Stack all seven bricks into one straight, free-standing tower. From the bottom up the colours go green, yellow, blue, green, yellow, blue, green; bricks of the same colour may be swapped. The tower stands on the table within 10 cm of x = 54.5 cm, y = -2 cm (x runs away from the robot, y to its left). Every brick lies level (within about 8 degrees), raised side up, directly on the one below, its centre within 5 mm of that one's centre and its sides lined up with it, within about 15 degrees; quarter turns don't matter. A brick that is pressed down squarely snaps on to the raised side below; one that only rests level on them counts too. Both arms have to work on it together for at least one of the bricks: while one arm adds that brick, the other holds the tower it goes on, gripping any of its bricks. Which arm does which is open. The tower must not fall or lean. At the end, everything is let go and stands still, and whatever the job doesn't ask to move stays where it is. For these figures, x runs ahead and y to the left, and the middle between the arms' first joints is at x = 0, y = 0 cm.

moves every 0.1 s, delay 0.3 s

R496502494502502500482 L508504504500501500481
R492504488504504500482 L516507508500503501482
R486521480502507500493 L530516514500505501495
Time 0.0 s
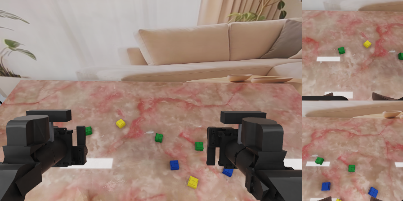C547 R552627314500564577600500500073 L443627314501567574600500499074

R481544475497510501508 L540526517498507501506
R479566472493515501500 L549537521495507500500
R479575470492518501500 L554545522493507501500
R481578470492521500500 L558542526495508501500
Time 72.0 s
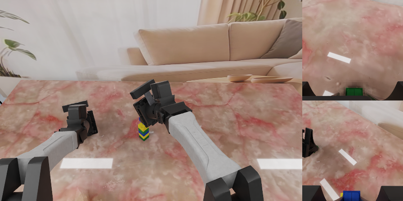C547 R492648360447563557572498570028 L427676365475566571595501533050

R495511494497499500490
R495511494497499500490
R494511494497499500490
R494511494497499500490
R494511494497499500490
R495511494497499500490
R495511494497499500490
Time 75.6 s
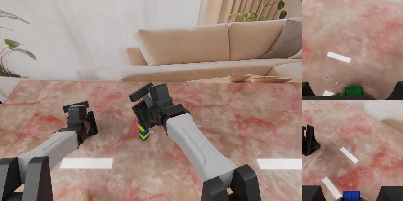C547 R491651358446565554571500570028 L427677365476566571595501531050

R507551484485500494490
R509559481483500493490
R510563478482501493490
R509562480483501493490
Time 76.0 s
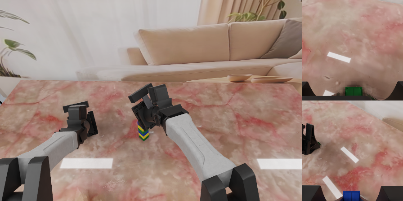C547 R490653358446565553571501571028 L427677365476566571595501531050

R509562480483501493490
R505529492493501497490
R500495505502501500490
R501498502
R501500502
R501500502
hold
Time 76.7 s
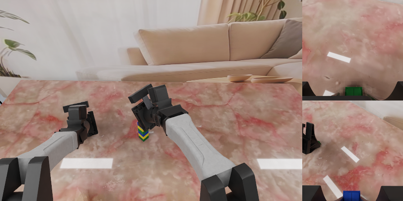C547 R490654358446566553571501571028 L427677365476566571595501531050

R501500501
R501500501
R501500501
R501500501
hold
R501500501
R501500502
R501500502
R501500502
R501500502
R501500502
R502500502500500500523 L499500500500500500468
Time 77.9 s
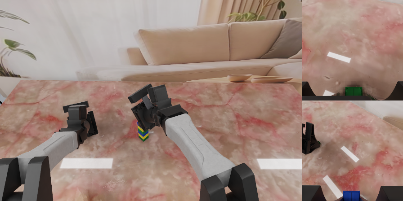C547 R490654358446566553571501571028 L427677365476566571595501531050

R502500502500500500523 L500500500500500500468
R501500502500500500517 L500500500501500500483
R501495503 L499501499500500500491
R500490503503500501500 L499500499500500500491
R500488504504500501500 L500500499499500500491
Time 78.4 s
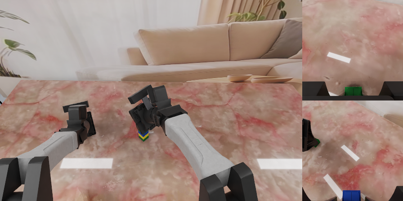C547 R490655357447567552571502570052 L427676365476566571595501531028

R500489504503500501500
R500489504503500501500
R509473498505499502505 L499474503503500500490
R519457493507499502505 L499448508506500500490
R526448486509498504500 L506431506506504500490
R530438480513498507500 L512415509510509501490
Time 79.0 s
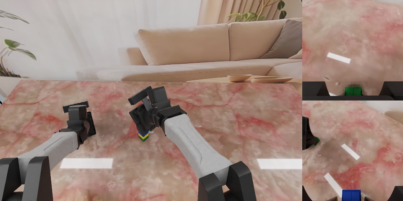C547 R490657357448568551571502570051 L427676365476566571595501531027

R529454483520497514500 L529418502510520501490
R525477484524497521500 L545432493507529501490
R522508479521494522500 L556436492507535501490
R519530474516493522500 L560436495508538501490
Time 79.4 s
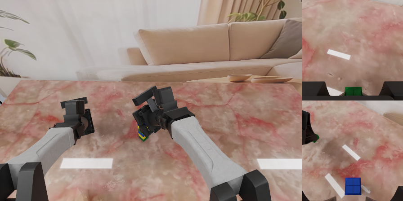C547 R495650353445563555571501570055 L429667362479568570596501528027

R511547478512492522500 L559440494508539501490
R505554483510492523500 L558439494509539501490
R484545504504495516500 L558442492509539501490
R468539519496498508500 L559446491509540500490
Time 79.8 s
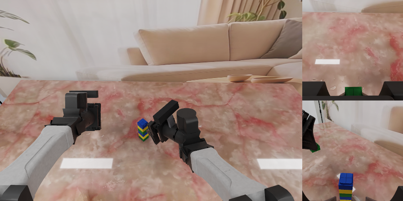C547 R501651352432527568569494572055 L446653358503568574600500495027

R467513528500502504500 L560451492508540500490
R467485535509504504500 L560456492507540499490
R485493521507506503500 L559459496508537499490
R500513508501506500500 L557469498507535499490
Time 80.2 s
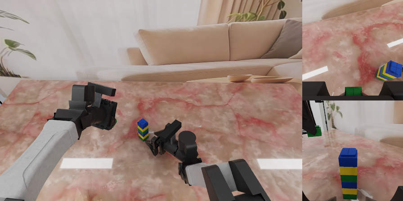C547 R496671353426515566567502574055 L464643353532568566591498458027

R506515502498505499491 L543497504503520500490
R506505501499503500491 L530518512502507500490
R504495501501502500486 L515526512500498501490
R503494500502501500493 L504529508497495501490
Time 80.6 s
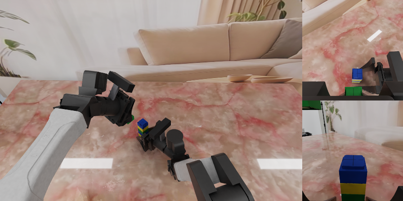C547 R489673358428512568569501573052 L482632349554565552570499429027

R503494500502501500483 L498523504496494502490
R502494499502500500491 L496515504497495502490
R502494499502500500494 L497509503498496501490
R502494499502500500494 L498507503
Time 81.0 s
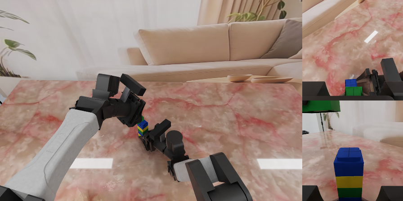C547 R489675358429513569570502571031 L489637352557564552567500426027

R502494499502500500494 L498507503
R502494499502500500504 L498507502
R502494499 L498507502
R502494499 L498507502
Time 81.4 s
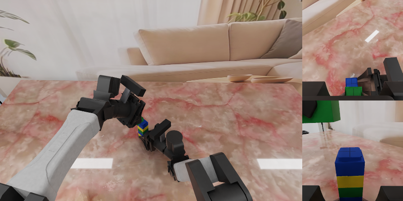C547 R489675358429513570570502571030 L489638352556564552568500427027

R502494500 L498507503
R502494500 L498507503
R502494500 L498507502
R502494500 L498507502
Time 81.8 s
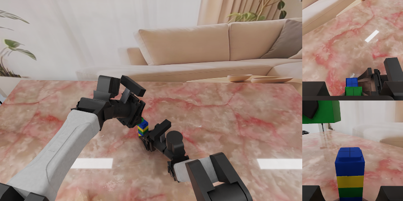C547 R489675358429513570570502571030 L489638352556565552569499427027

R502494500 L499507502
R502494500 L499506502
R502494500 L499506502
R502495500 L499506502
R502495501 L499506502
R501494502 L499506502
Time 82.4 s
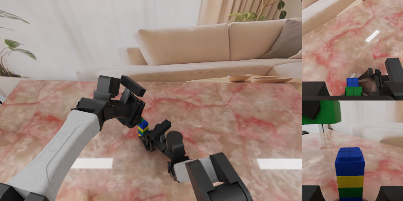C547 R489675358429512570570502571030 L489638352555565552569500428027

R501495502 L499505502
R502494502 L499503501
R501494502
R501494501
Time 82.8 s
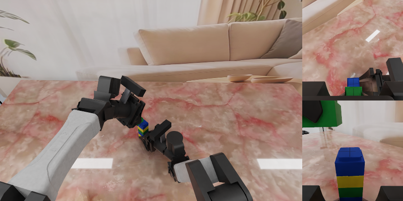C547 R489675358429513570570502571030 L488639353555565552570499428027

R501495502
R501497501 L505492505502500500490
R500500500500500500500 L509486510503499499490
L513485515504499499490
L514484517505498498490
L509498510503498499490
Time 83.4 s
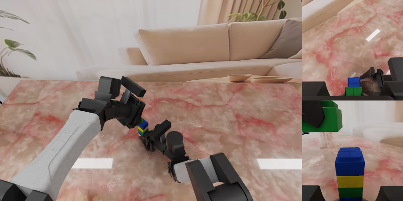C547 R489675358429512570570502571030 L489640353554566552570499429027

L505512505500498500490
L502516501
L500519499497499501490
L500517499
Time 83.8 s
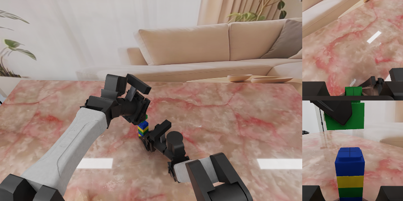C547 R489675358429512570570502571030 L493639357554564555571501429027

L500513500
L500508499
L500505499
L501502499
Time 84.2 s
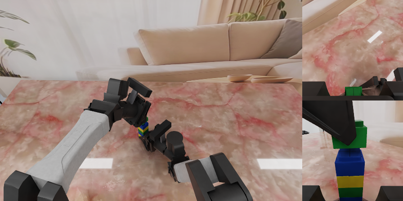C547 R489675358429512570570502571030 L493644357553565555571500430027

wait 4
L500505500
L500509501498500501490
L499516498496500502490
L499521497494500502490
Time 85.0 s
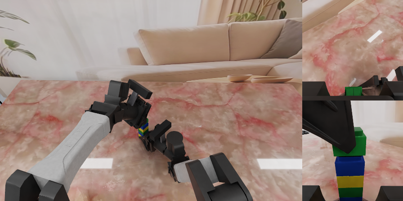C547 R489675358429512570570502571030 L493646357553565554571500430027

L497537490489500504490
L495553484484500505490
L494559481482500506490
L493566478480500506490
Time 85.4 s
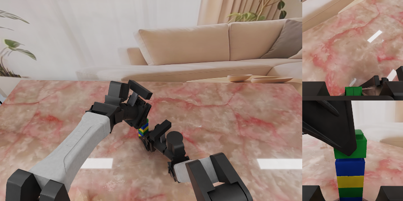C547 R489675358429512570570502571030 L493647357553565554571500430027

L493564479481500506490
L494564479481500506490
L497531492491500503490
L501497504502500500490
L500500502
L500502501
L500503501
L500502501
L500502500
L500502501
L500502501
L500502501
L500502501
L500503500
L500502500
L500502501
L500502501
L500502501499500501523
L500502501499500501523
L499502501500500500517
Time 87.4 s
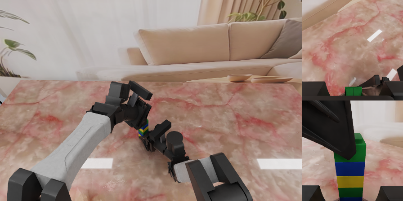C547 R489675358429513570570502571030 L493648357553566554571500430027

L500495502
L500491502
L499492501
L499492501
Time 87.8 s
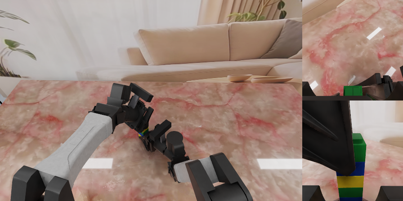C547 R489675358429513570570502571030 L493651357552568552572499430050

R500499500500500500540 L490475494503501499506
R500499501500500500540 L481459488505502499506
R500499501501500500529 L472445477505502499500
R500498501501500500508 L466429472508502498500
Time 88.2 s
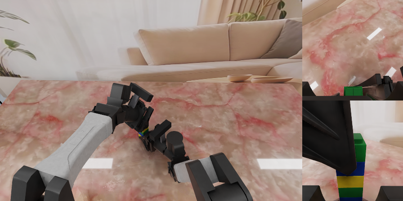C547 R489675358429513570570502571035 L493651357552568552572499430051

R510483496504500500500 L461426473513501496500
R521468492507499500500 L462433474516502496500
R529457481506499499500 L477475479508502498500
R535450477506499499500 L492512486499502500500
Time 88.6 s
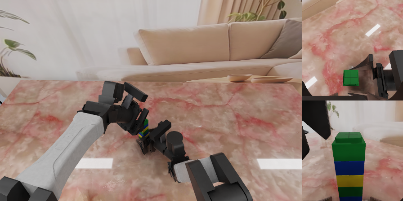C547 R490676357429513570570502571071 L487643349551570550572497430056

R535457475506499499500 L499520491496502500500
R533468475506498500500 L498512494
R519498478501497500500
R505518481497497500500 L499494500
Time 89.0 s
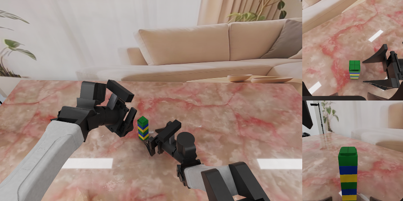C547 R499664351430512571571501570071 L480637344552566555572500431056

R496519487496497500500 L500494499
R496514492497498500500 L500494499
R497509496 L499495499
R497509497 L499494499
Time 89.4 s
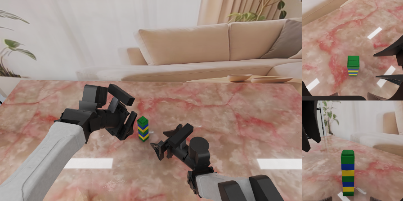C547 R505661345431510571572500570071 L479640343551568553572499431056

R497509497 L500494499
R497508497 L500494499
R497508497 L499495499
R497508497 L499495499
R497508497 L500494499
R497508497 L500495499
R497508497 L499494499
R497508498 L499495499
R497507498 L499495499
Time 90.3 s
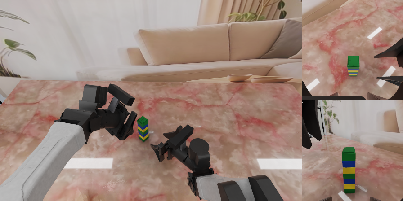C547 R505662344431511571572500570071 L479640343551568553572499431056

R498504499 L500495499
R498502499 L500495499
R498502499 L499494499
R498502499 L499494499
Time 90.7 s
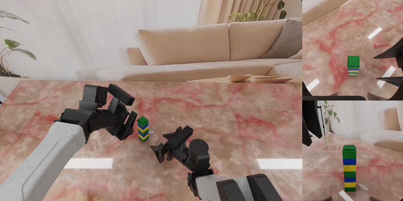C547 R505663344430512571571501570071 L479640343551568553572499431056

R498502499 L500494499
R498502499 L500495499
R498502499 L499495499
L499494499
L499494499
L500495499
L499495499
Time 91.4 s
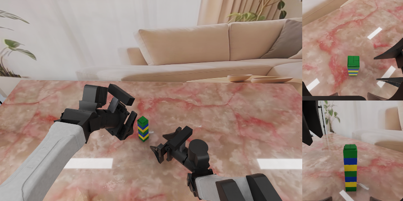C547 R505664344430512570571501571071 L479640343551568553572499431056

L499495499
L499494499
L499495499
L500495499
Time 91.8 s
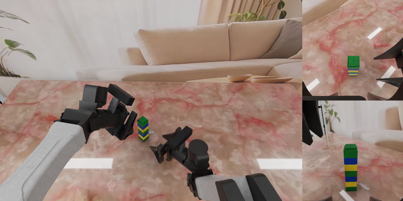C547 R505664343430512570571501571071 L479640343551568553572499431056

L499495499
L499494499
L500495499
L500495499
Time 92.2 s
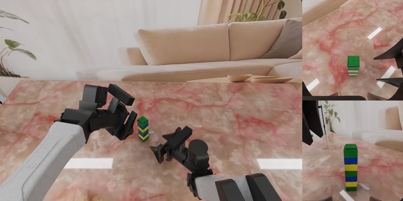C547 R505664343430512570571501571071 L479640343551568553572499431056

L499494499
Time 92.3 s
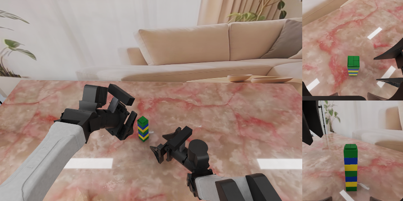C547 R505664343430512570571501571071 L479640343551568553572499431056

done
